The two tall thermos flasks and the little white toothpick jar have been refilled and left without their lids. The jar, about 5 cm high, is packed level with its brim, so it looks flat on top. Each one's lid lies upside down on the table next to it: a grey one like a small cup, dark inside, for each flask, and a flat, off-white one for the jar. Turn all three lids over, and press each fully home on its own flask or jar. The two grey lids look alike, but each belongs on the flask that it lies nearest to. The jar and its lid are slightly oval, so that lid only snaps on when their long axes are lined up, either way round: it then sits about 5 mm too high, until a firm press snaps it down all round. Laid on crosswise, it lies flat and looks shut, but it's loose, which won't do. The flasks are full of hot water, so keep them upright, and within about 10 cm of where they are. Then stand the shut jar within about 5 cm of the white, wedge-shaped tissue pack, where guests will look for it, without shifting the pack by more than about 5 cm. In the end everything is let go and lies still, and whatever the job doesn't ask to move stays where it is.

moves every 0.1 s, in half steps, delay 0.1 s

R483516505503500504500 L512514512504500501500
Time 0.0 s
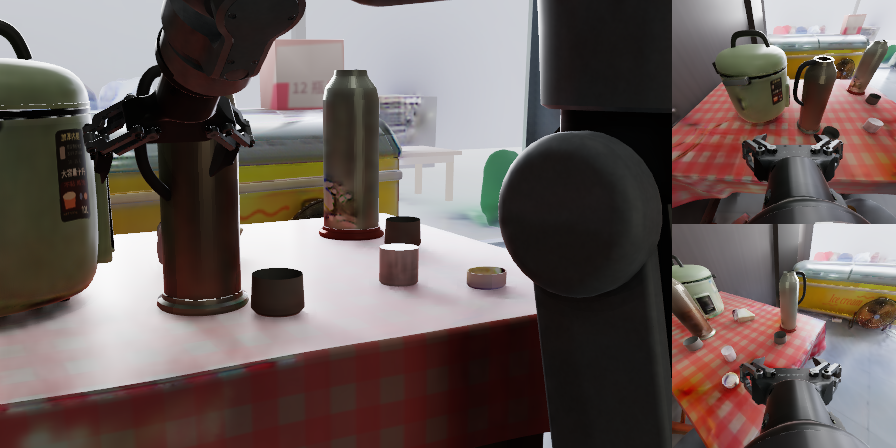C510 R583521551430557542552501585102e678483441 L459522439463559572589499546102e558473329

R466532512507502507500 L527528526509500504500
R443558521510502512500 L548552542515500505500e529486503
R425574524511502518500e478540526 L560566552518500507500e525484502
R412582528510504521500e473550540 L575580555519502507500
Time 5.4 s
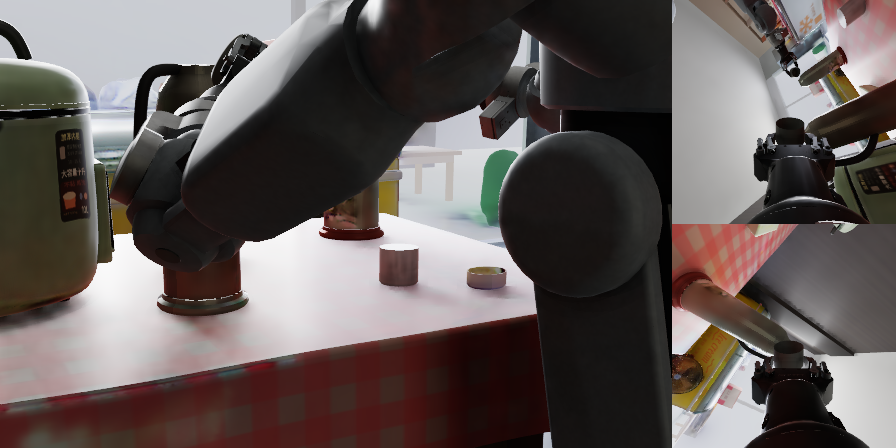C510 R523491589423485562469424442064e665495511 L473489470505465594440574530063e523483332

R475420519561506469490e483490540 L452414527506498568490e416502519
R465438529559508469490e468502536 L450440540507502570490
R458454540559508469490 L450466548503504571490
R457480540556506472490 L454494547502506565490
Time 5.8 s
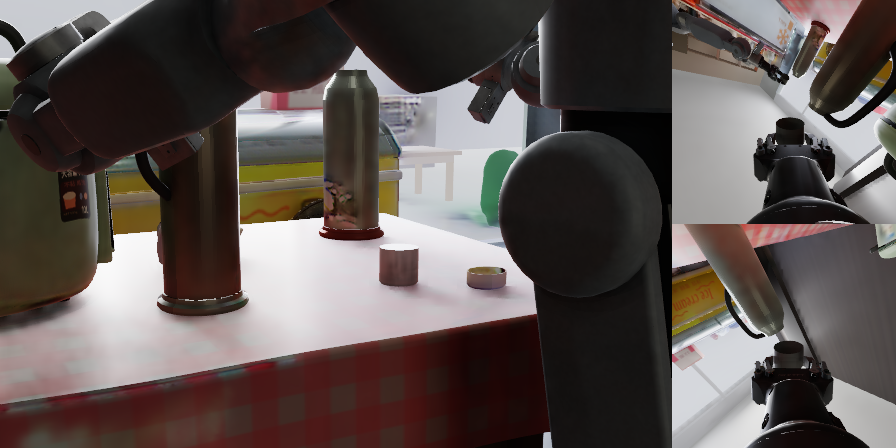C510 R516478594421477556452466419064e661493519 L464476478523469592412534534063e506484338

R458500540550508475490 L465510543502508558490
R471510530537508479490 L473516531504508542490
R481504520528506485490 L479508520506506531490
R492500510515502493490 L490508510503504516490
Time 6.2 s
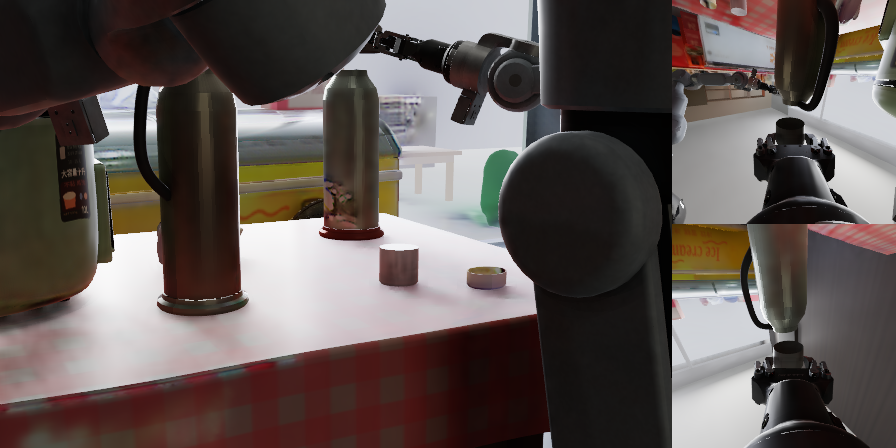C510 R510477600419472552446499416064e655493525 L460477484538477590408501540063e492486346

R497502507 L494502503e486492502
Le493490497
hold
hold
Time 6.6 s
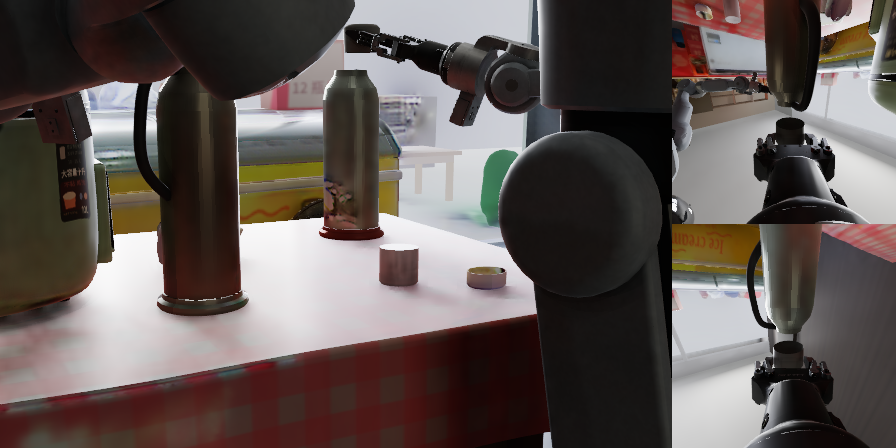C510 R510478600419472552445500416064e653493526 L459477485539478589408500540063e490486348

hold
R489512506 L504516509
R480524512 L510530521
R478532514 L513534524
R480530514 L510530523
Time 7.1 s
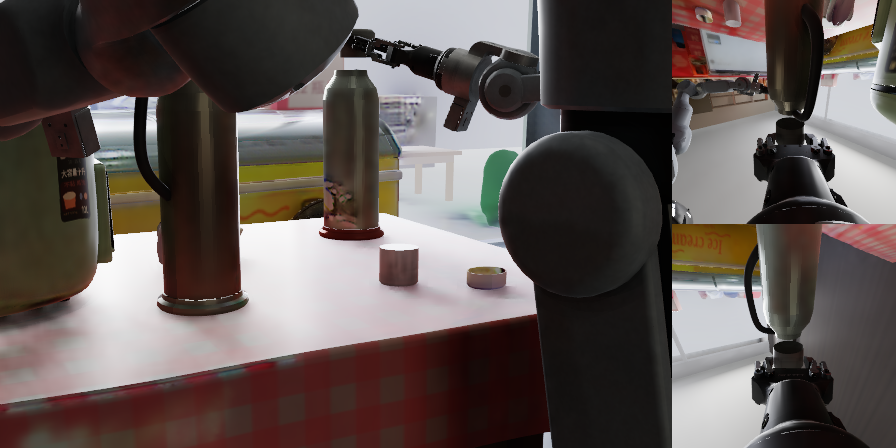C510 R507481602419472552446500416064e651495526 L461482488539478589408501540063e490488350

R490526510 L504526513
R497524505 L501524506
R500522502 L500520502
R498520500e493516485 L500516502
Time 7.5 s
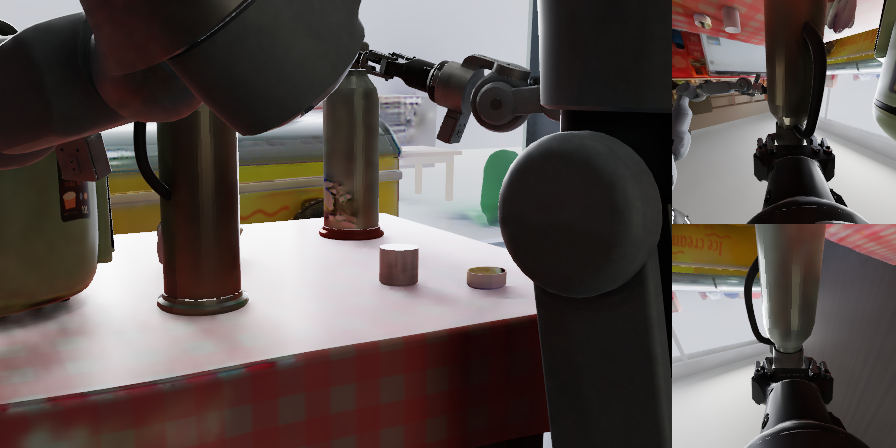C510 R505486603419472552446500416064e647497525 L462488489539477589408501540063e491490352

R500516500e493516485 L497510496
R502512502 L493506493e493490495
R502514502 L495510495e491490496
R502516500 L497514496
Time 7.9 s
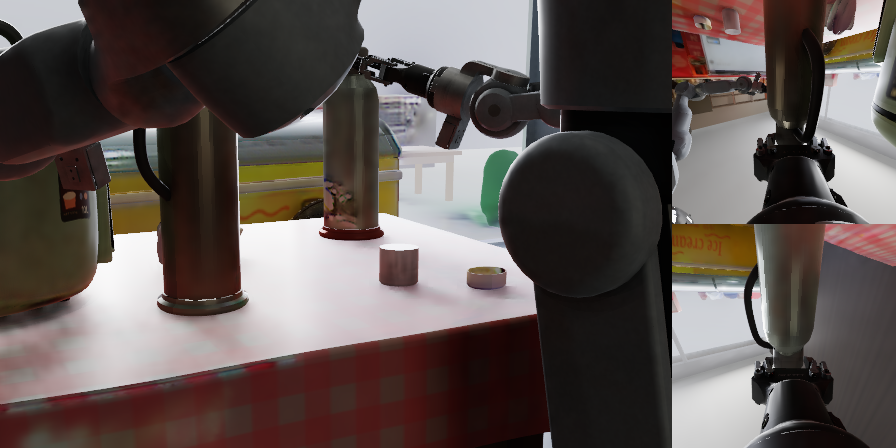C510 R505487603419472552446500416064e647499524 L461488489539476589408500540063e490490352

R502516500 L500520500
R500518500 L500524502
R500508502 L500514502
R500500502e498508490 L498504502
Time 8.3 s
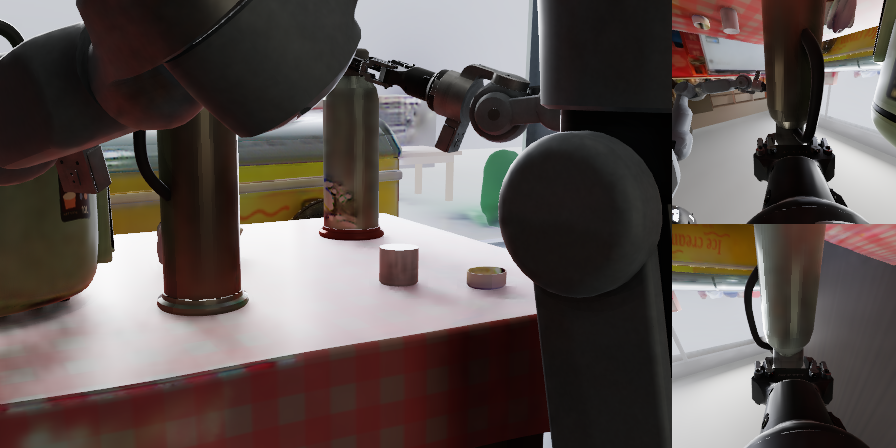C510 R506487603420470552446500416064e646499523 L462488489539475589408499540063e490490352

Re498508490 L498504500
L498504500
L498506500
L498506500
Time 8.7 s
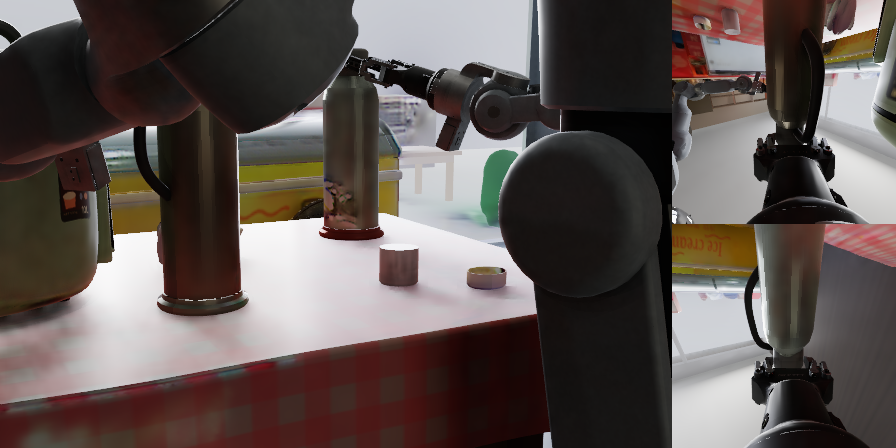C510 R505487603419472552446500416064e646500522 L462488489539477589408500540063e490490352

L498506500
L498506500
L498504500
L500504500
L500504500
L498504500
L498504500
L500504500
L500504500
R500500500500500500523 L498504500500498500524
R500500500500500500523 L498504500500498500524
R500500500500500500520 L500502498500500500521
R500498500500500500507 L504490499502502500507
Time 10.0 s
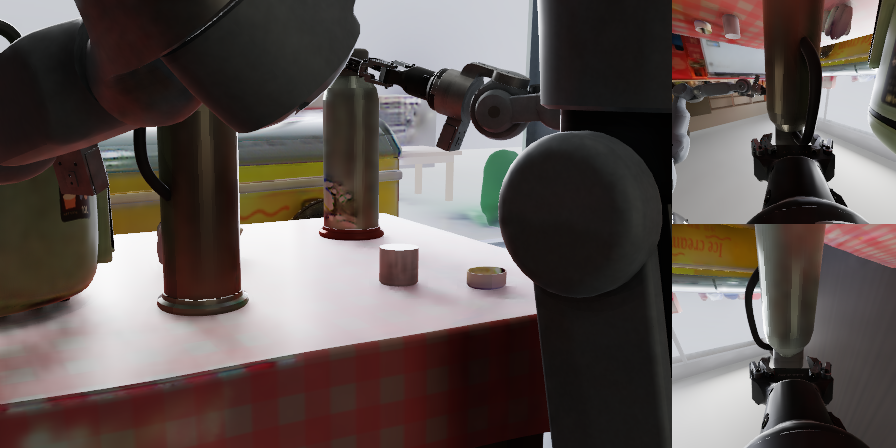C510 R506488603419472552446500416085e646500522 L461490489538478590408501539085e490489352

L502492500
L502494500
L502496500
hold
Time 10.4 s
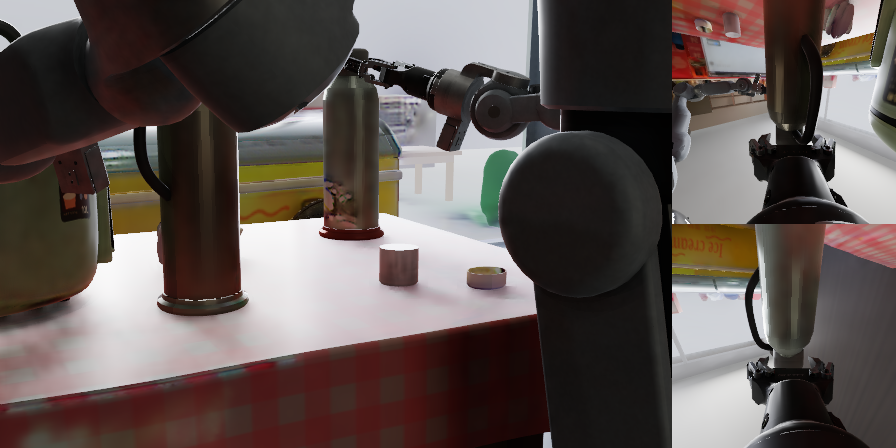C510 R506488603419472552446500416085e648499521 L461489489539478589408501540086e490488351

R523498484496500499500 L488494478495500495500
R547496467491500497500 L475492454490500490500
R560520452470502493500 L464498437477498472500
R563540444452502490500 L462504434465496455500
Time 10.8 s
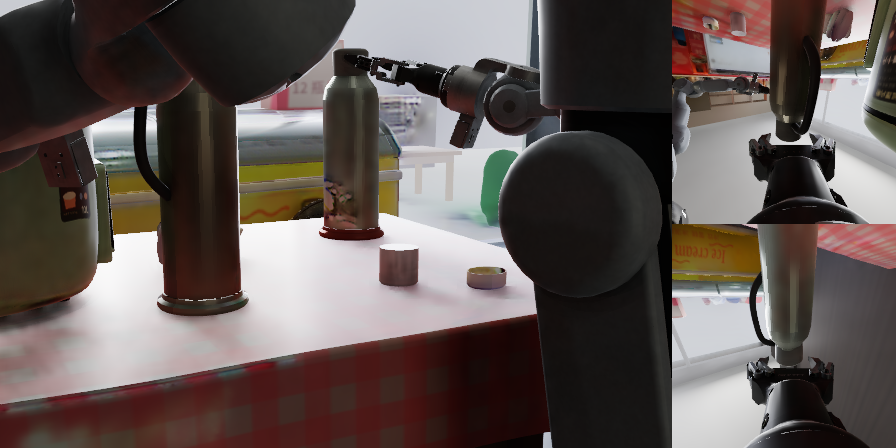C510 R515492598420484558444489418085e657496518 L456488480535482592410519538086e490480344

R547550437440504493500 L469510443462494446500
R534554441434508496500 L475510452461492444500e503412440
R521556437433510500500 L485514460465490441500e511422449
R521556437436512504500 L488512466467490441500
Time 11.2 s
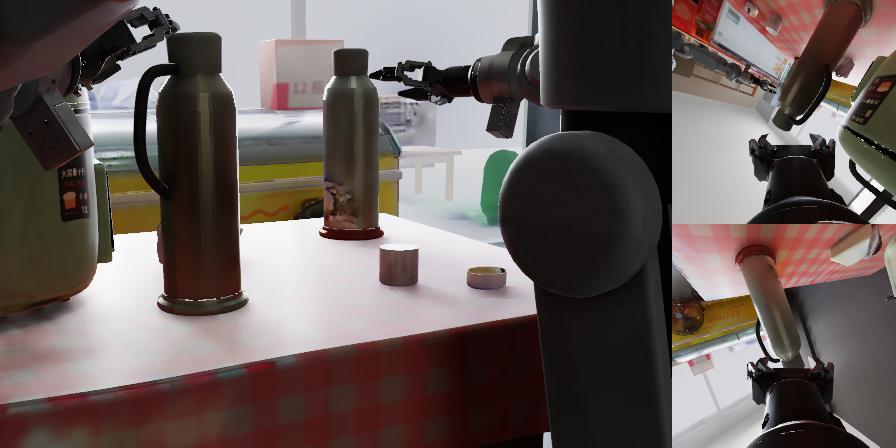C510 R522503589424512563438459433085e665494512 L450489471524493597422558524086e492468334

R520556431434514506500 L494516469470488436500
R521558427434514506500 L495512472474486438500
R521552423436514507500 L504516475476484437500
R524554420436516507500 L506514479480482436500e527450471
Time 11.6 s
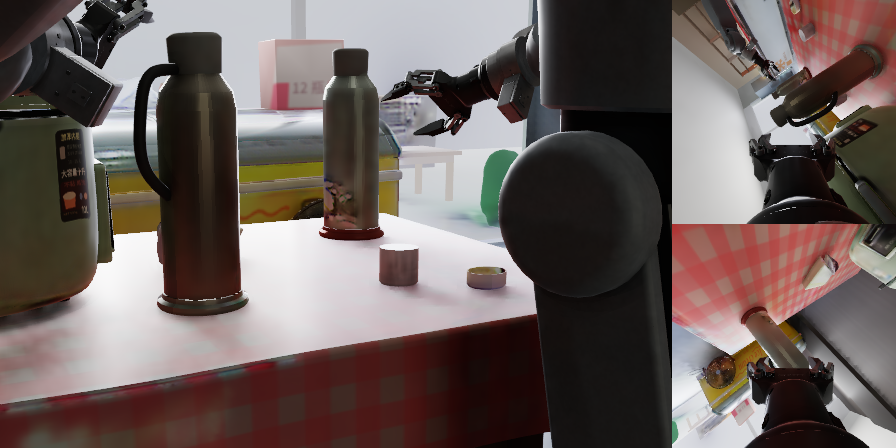C510 R528518572430543557434430473085e665499503 L447493465511504599462593501086e498458326

R526552418436516507500 L515514483484482436500e515436473
R528550418438514505500 L524520487484484434500
R532548421438516503500 L535520492488484433500
R532548421437516501500e489520453 L540518495492482434500e509442484
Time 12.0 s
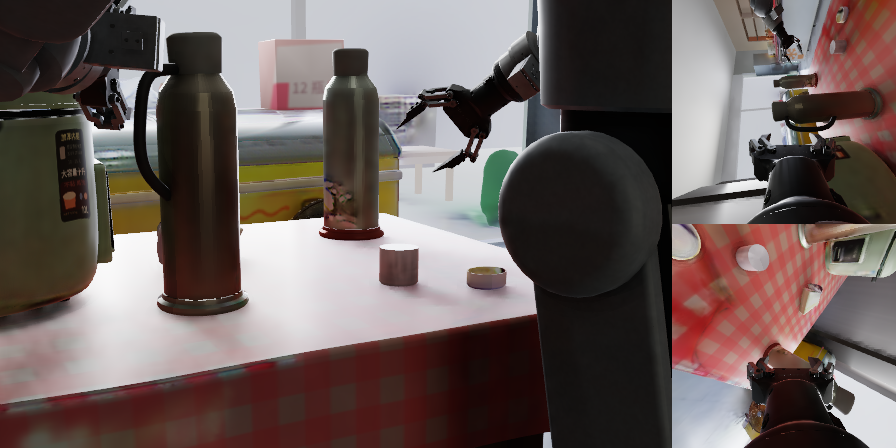C510 R534530555434565539435425515085e664503494 L451496462500510600511599491086e502449322

R536546420437516499500 L549520499496482434500e502438487
R539544422436516495500 L557522502498484433500
R543542423437516491500 L564522505502486433500
R543540423437516489500 L567524508504486432500
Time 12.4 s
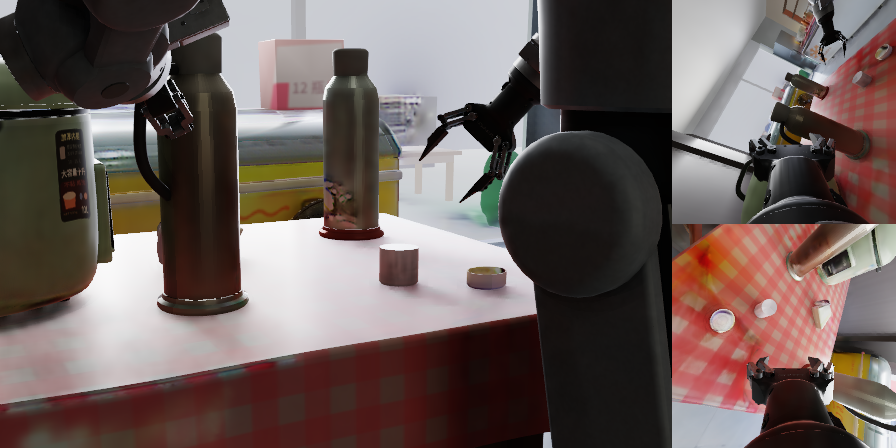C510 R542539537441580512436445553085e663505490 L461500463492510599557582496086e503441321

R547540422438514483500e510488531 L572524513506488432500
R549540424439512479500e519476551 L578524516508490431500
R551540434448506473500 L579524520510490431500
R547538435453504474500 L579524522512492433500e481518509
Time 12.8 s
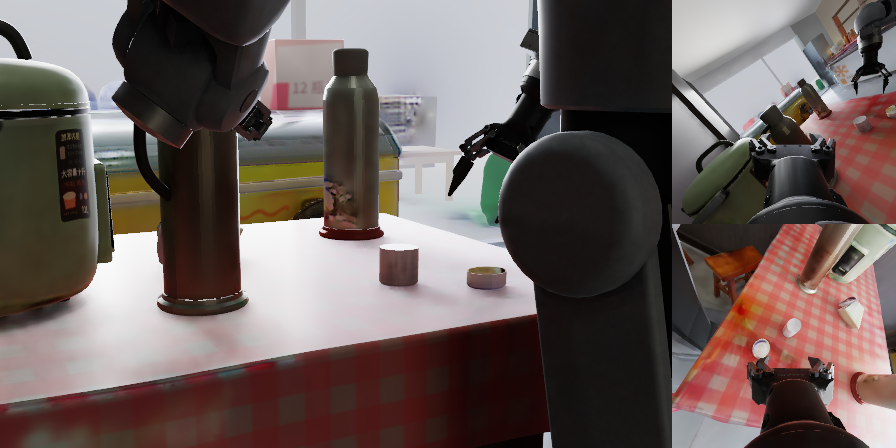C510 R552547521454587480435482573085e664502496 L475505466488509599589544507086e499440322

R533526449466502480500e514474552 L580520526514496432500e478532512
R528522464474502482500e521464559 L574518527516496432500
R518514485488500488500 L570516530516500434500
R506508497 L567518531516500434500e497566515
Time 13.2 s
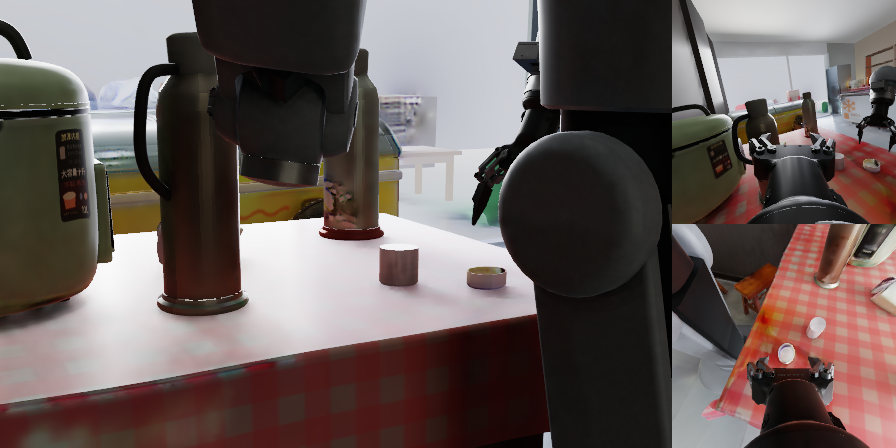C510 R557550514462587467434500576085e666498504 L490508472489503599599496511086e495448325

Re516472532 L559520532518504434500e529586505
Re522462541 L551518533520504431500
R507504503 L539516534521506435500
L538516532521508435500e561590509
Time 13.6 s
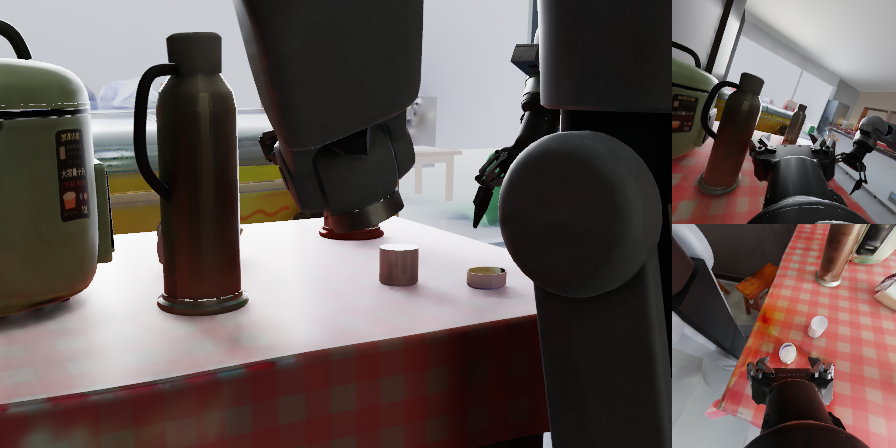C510 R557550514463587467434500575085e668493509 L500510479492493599585448503086e500464328

Re516466534 L530518531519510436500e575590509
Re522454545 L521516529520510433500
R507502505 L517514527521512435500
L519516525519514436500
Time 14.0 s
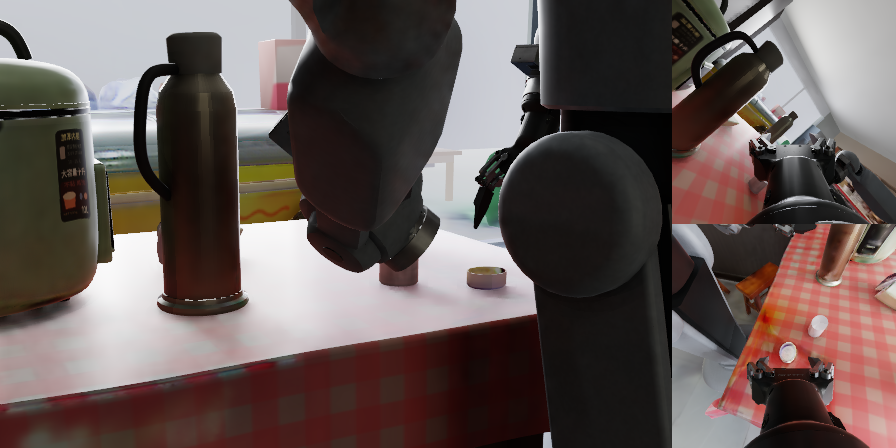C510 R557550514463587467434500575085e670490512 L505511484494483598555417489086e507477332

Re512466532 L516516523519518436500
Re515460538 L514514522519518436500
R505502503 L509514517516518442500e528550531
L511512514515518447500e528542530
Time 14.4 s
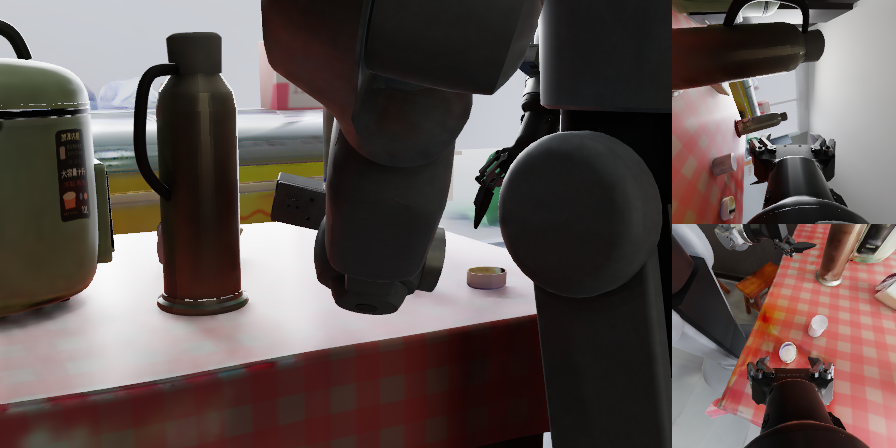C510 R557550514463587467434500575085e671487516 L508513489496472596510405472086e511488338

L502512510511512457500
Re509470525 L503510508508510468500
Re508472523 L503506504505506485500
R504502501 L500504502
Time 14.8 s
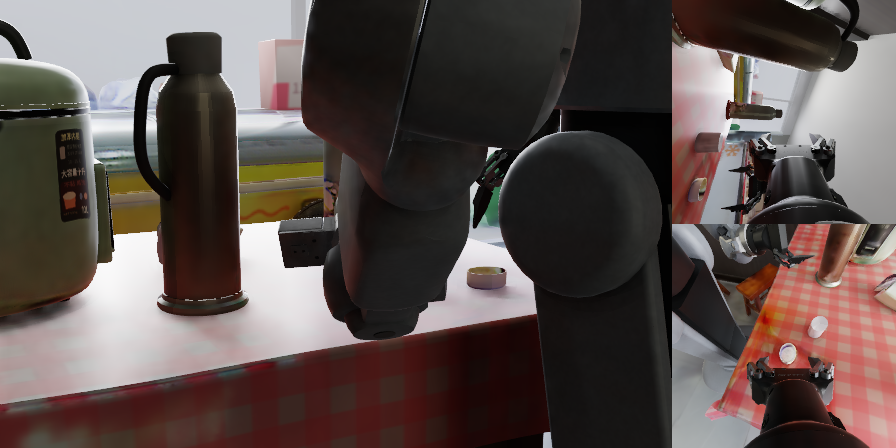C510 R557550514463587467434500575085e671485517 L508514490496466594486407466086e514493342

hold
hold
hold
hold
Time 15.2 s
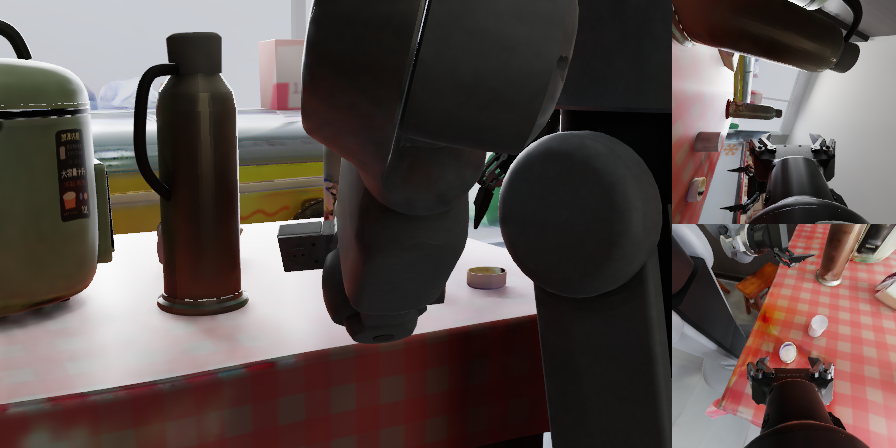C510 R557550514463587467434500576085e672484518 L508514490496466594486407466086e514493342

hold
hold
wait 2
R491526494
R484554489
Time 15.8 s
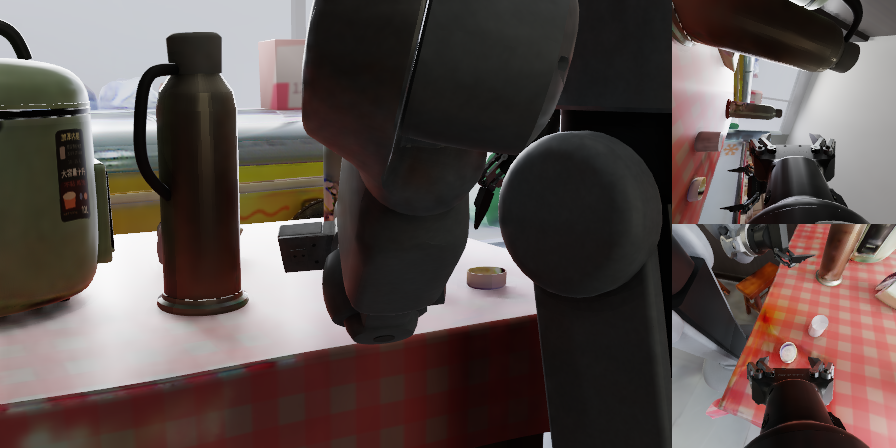C510 R556551514462587468434500576085e671485518 L508514490496466594486407466086e514493342

R481564483
R481560483
R481546483
R483536483
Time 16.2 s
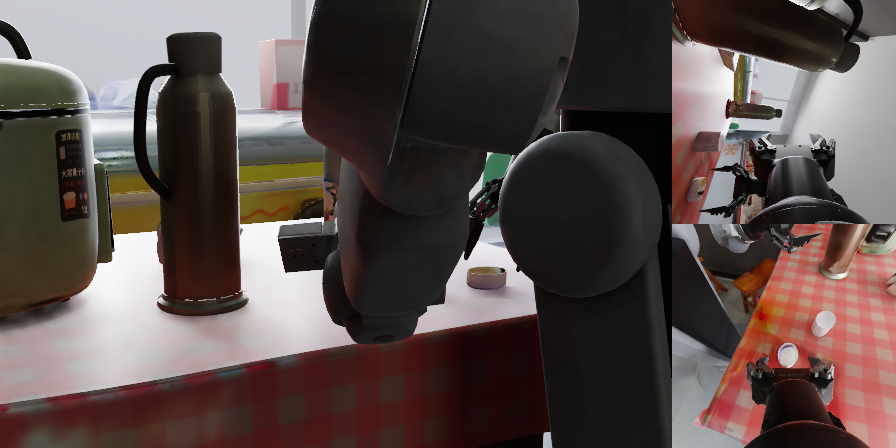C510 R552564510463587467434500576085e667490516 L508514490496466594486407466086e514493342

R490518492500500500460
R497508496500500500460
R500502502500500500460
R500502502500500500460
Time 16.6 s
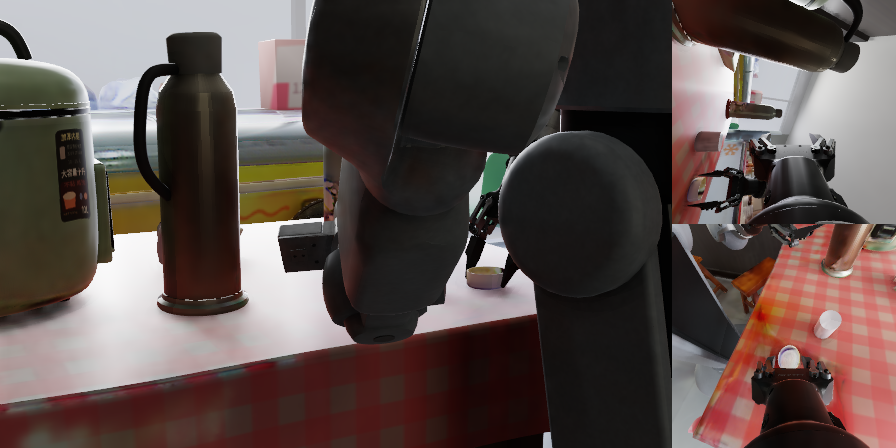C510 R551565509462587467435500576046e666492515 L508514490496466594486407466086e514493342

R500502502500500500460
R500502502500500500460
R500502502500500500460
R496478501499500504490
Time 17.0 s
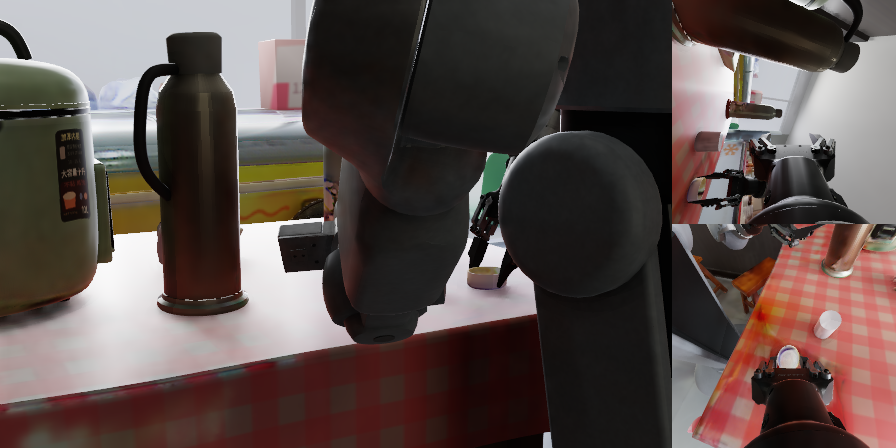C510 R551565509462587467434500575046e666491515 L508514490496466594486407466086e514493342

R490454500495500507490
R466432494486498525490
R446424492479498540490
R438426497474500547490
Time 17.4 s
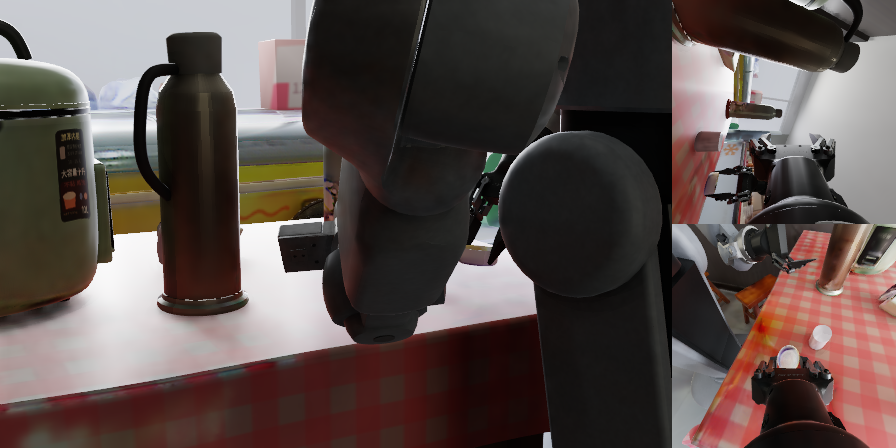C510 R543551508446572456433495575046e667493512 L508514490496466594486407466086e514493342

R435428498470502550490
R435424498472504550490
R436418497474504547490
R436410493474502547490
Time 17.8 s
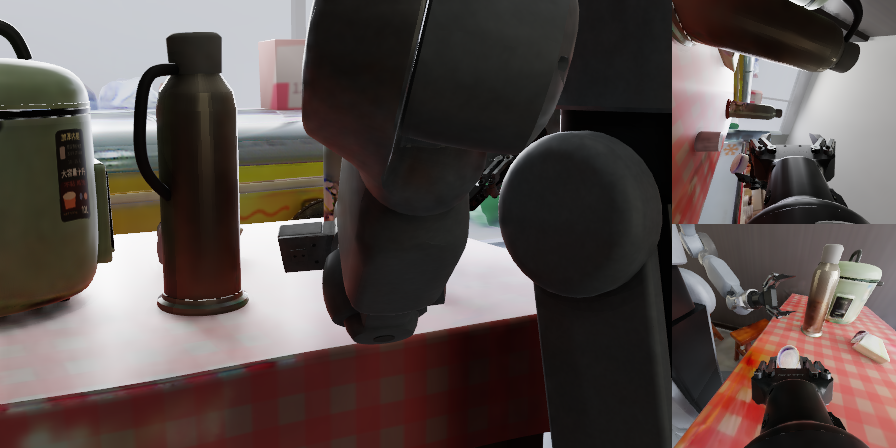C510 R531536506427543447437488577046e664498506 L508514490496466594486407466086e514493342

R437410491476504547490
R432416486477506551490
R429422480475506551490
R431442476476506547490
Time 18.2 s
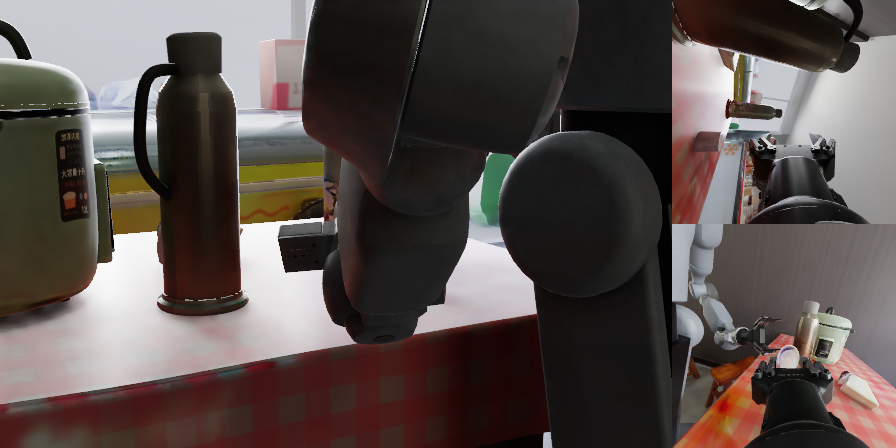C510 R516517503416501445446479582046e654508497 L508514490496466594486407466086e514493342

R436452473481508542490
R449466477485506531490
R462472482488504525490
R481486493494502513490
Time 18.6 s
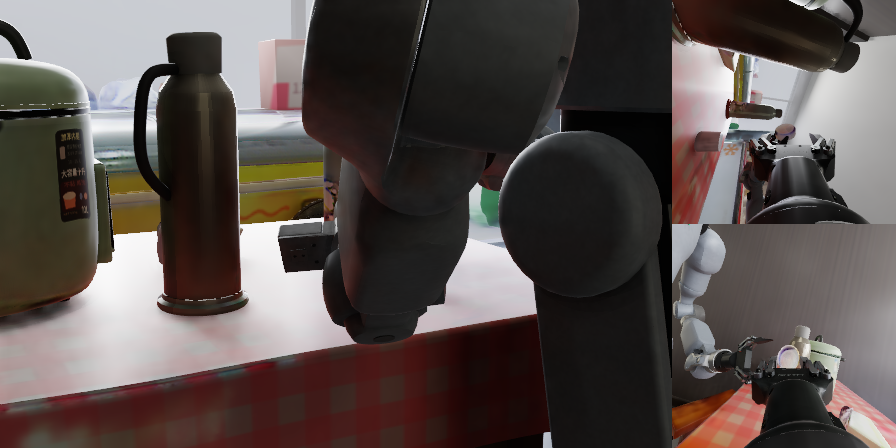C510 R507510499417478449454477586046e645514490 L508514490496466594486407466086e514493342

R493496495
hold
R500496500
R500496500
R500496500
hold
L498494521
L494486544498502498500
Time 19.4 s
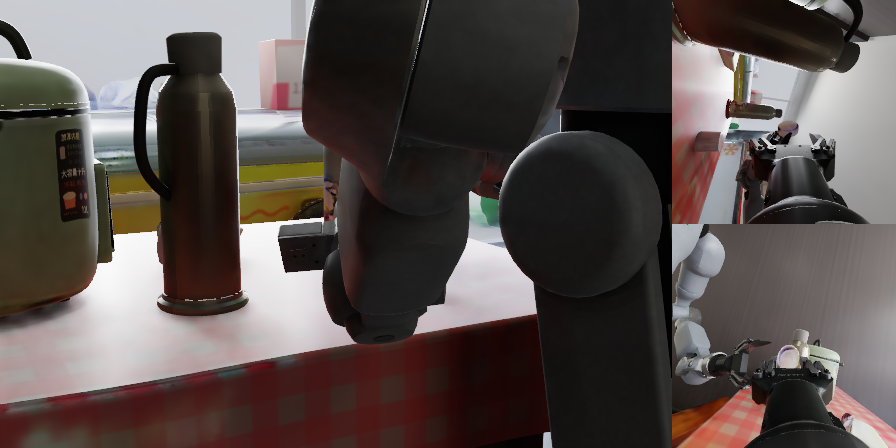C510 R506510499417477450454477586046e643515489 L508514493496467594486407467086e514495344

L492480548
L495480541
L498488535
L500490533
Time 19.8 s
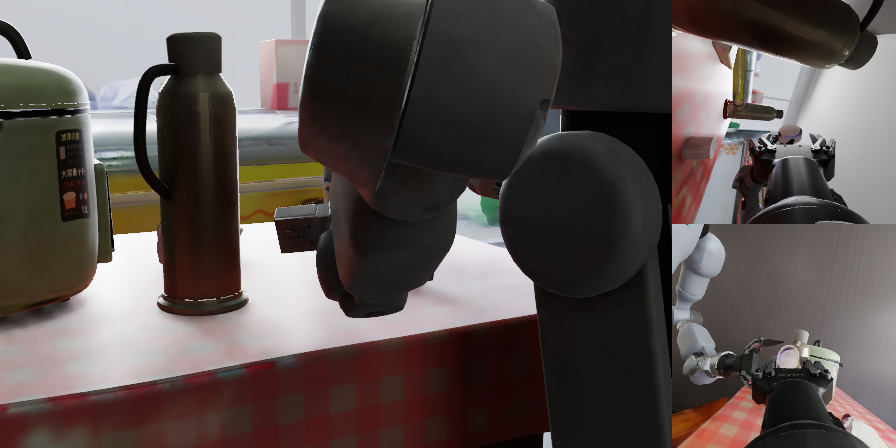C510 R506510499417477450454476586046e643515489 L507511500497467594485407467086e514497347

L499494518500502500460
L499498506500500500460
L498500500500500500460
L498502500500500500460
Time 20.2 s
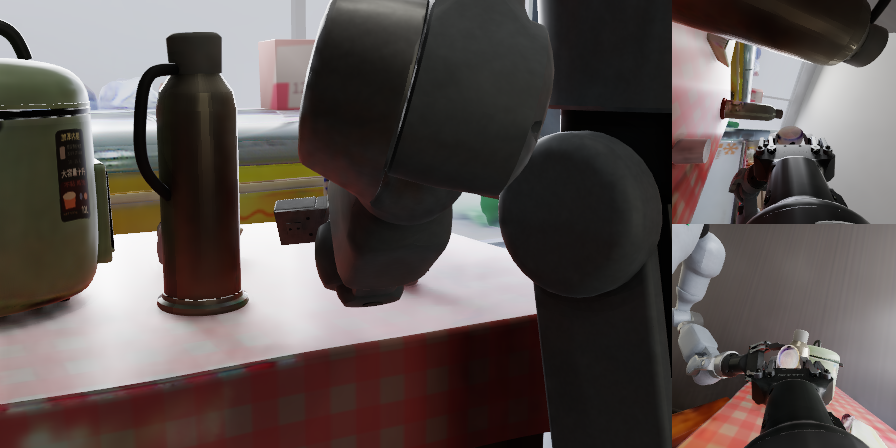C510 R506510499417477450454476586046e643515489 L507510503497467594485407466056e513499349

L498502500500500500460
L500502500500500500460
L500502500500500500460
hold
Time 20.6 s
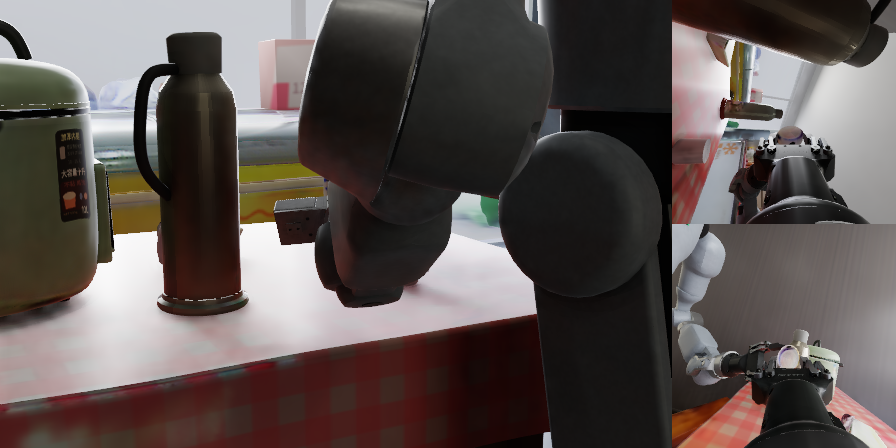C510 R506510499417477450454476586046e643515489 L507510503497466594485407466056e513499349

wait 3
R500500500500500500537
R500500500500500500537
R500500500500500500533
R500500500500500500515 L500496500
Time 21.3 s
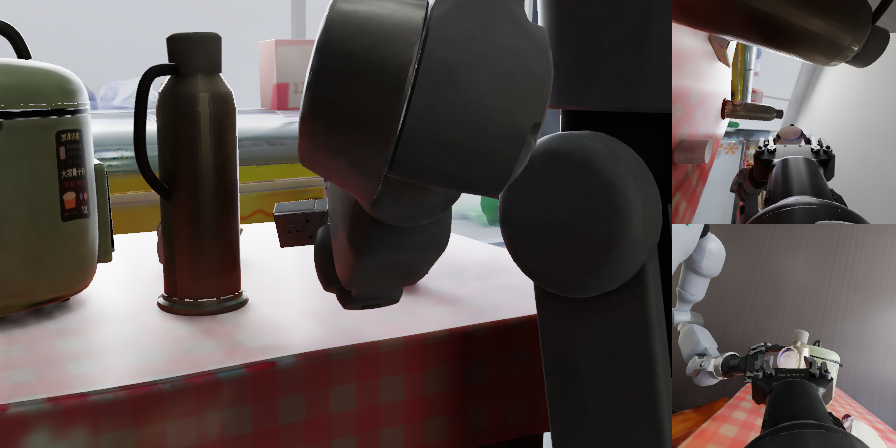C510 R506510499417477450454476586080e643515489 L507511503497467594485407467056e513499349

L500496500
hold
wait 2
R525506516
R550510530
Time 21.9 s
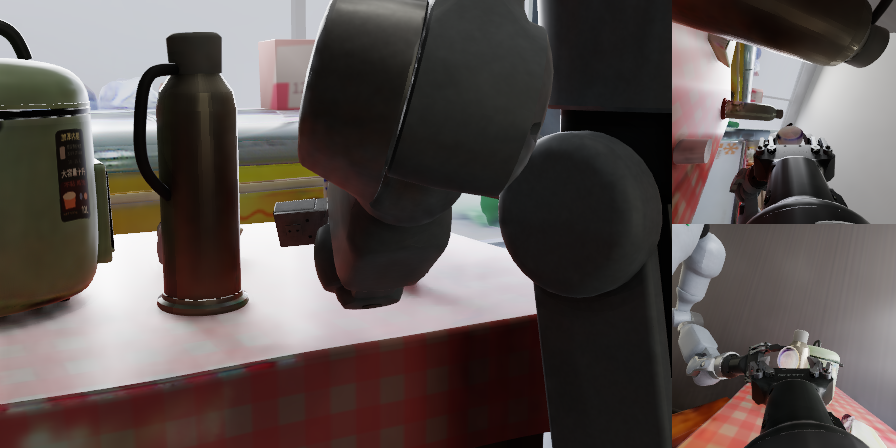C510 R508509499417476449454476586082e646513490 L507511503497467594485407467056e513499349

R576512551503506493500 L502508500494502513490
R590506561504508491500 L506518501489502526490
R581498552505506493500 L507528503485504543490
R560498540505506495500 L511534504483508554490
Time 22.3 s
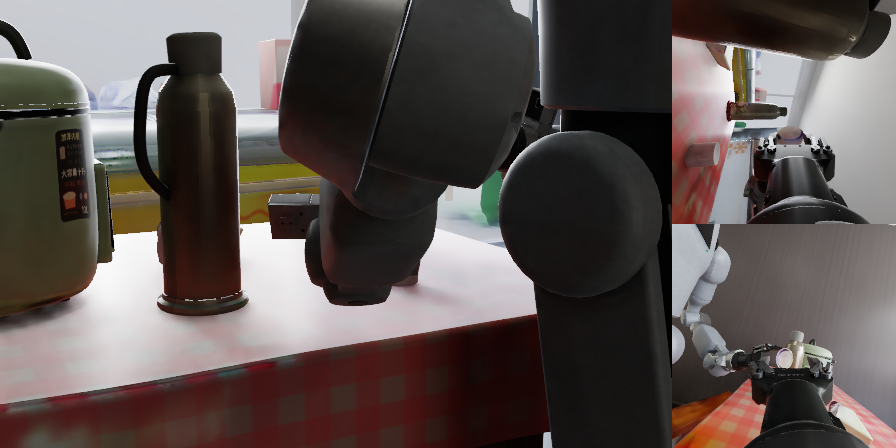C510 R524510510415481452456476587082e655509491 L509514503505473596501404473056e509497348

R530500517 L507540505483508562490
R511502506 L509540504483508564490
Re508494509 L511538502485510566490
Re508492511 L516536499485510566490e468478494
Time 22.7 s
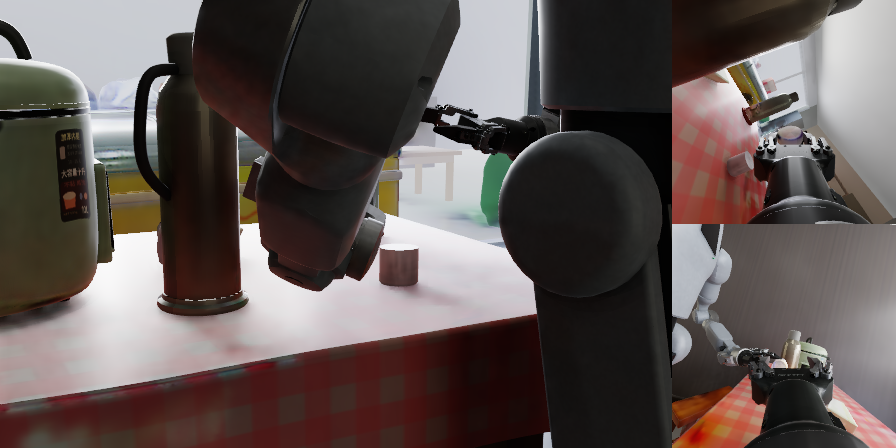C510 R527509512414482453458475587082e660506492 L512523504520491598544412483056e500492347

L516534497487510565490e475478494
L516530497489512563490
L514534498489512565490
L516530499491514565490
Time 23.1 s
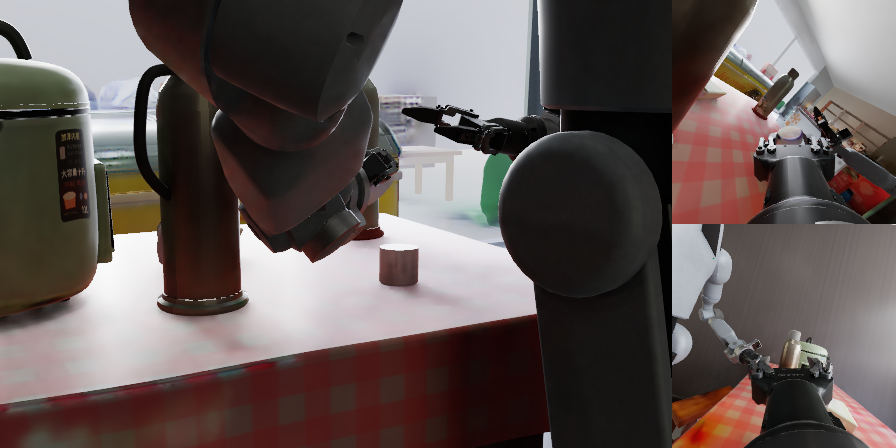C510 R527510512414482453458475587082e660506493 L515532503527513595579441485056e493487347

L520532498489516563490
L518534499489516563490
L520532500490516557490e488498510
L520530500489516549490e492506512
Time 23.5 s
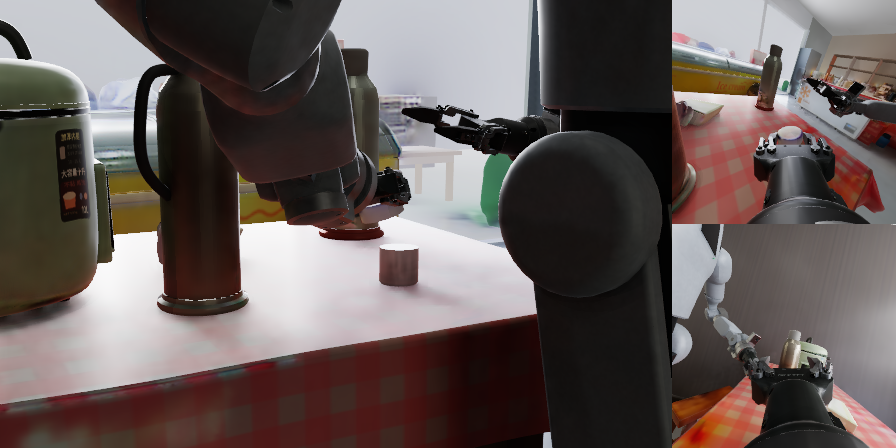C510 R527510512414482453458475587082e660506493 L518541502527536589596484477056e487485349

L515520503490512536490
L511514502495508527490
L506508501499504514490
L504502499
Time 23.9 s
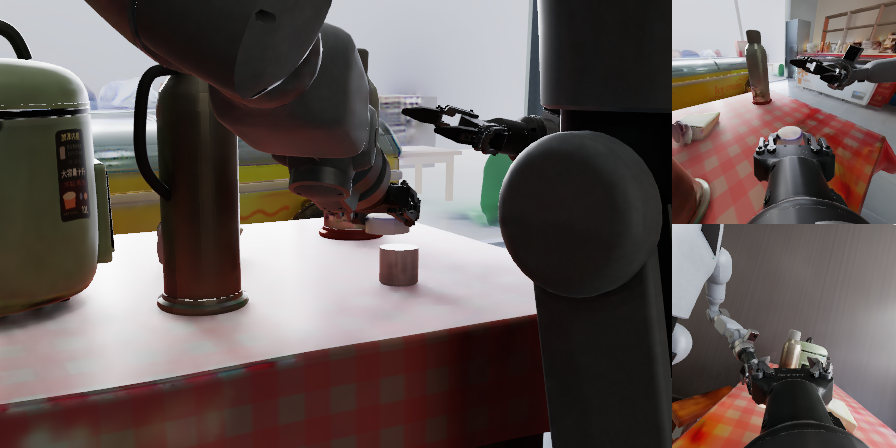C510 R527510512414482453458475587082e660506493 L520544503525543587596499472056e487486351

hold
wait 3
L507508529
L516514556498498500490
L521516569
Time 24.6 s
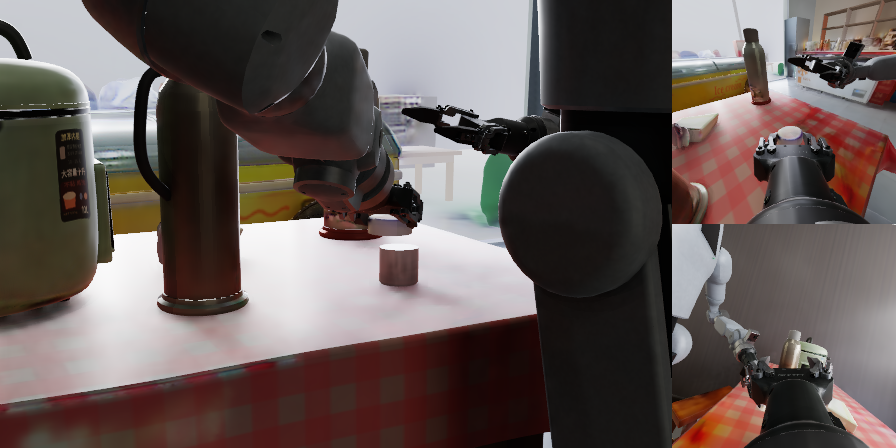C510 R527510512414482453458475587082e660506493 L522545510525543587596499473056e489491356

L518520566498496500490
L510526543
L508528519
L499528504
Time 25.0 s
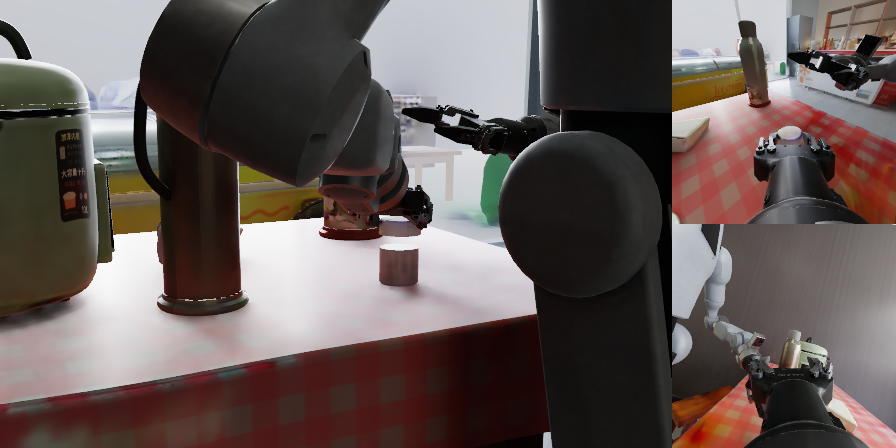C510 R527510512414482453458475587082e660506493 L524549517523544587597499474056e492499363

L500520500
L499520496e511506496
L501524492e513504494
L499532486
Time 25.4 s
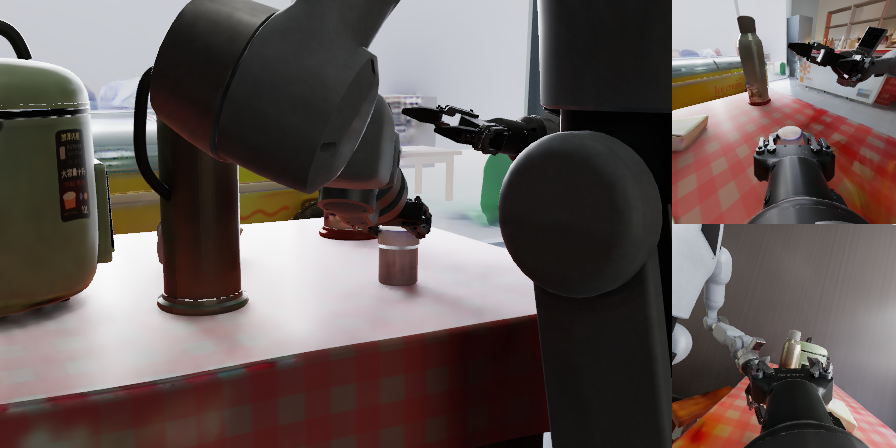C510 R527510512414482453458475587082e660506493 L524551518523542588597500474056e493500363

L499538482
L498544480
L498550476494500501490
L498550476492500501490
